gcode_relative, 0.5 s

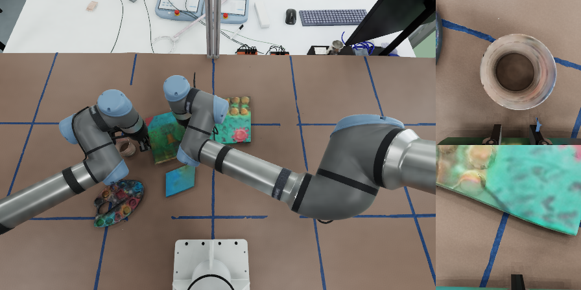R 552 95 31, 0 -2 -100, -96 -28 0, 0. L 496 272 31, 0 1 -100, 95 30 0, 43. Camera 194 -4 829, 34 -2 -94, -1 -100 2

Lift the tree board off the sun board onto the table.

T1 G91 G1 X1.0 Y-1.9 Z-5.4 A0.0 B0.0 C0.0 S0.4
T2 G91 G1 X-0.4 Y4.0 Z-6.9 A0.0 B0.0 C0.0 S43.5
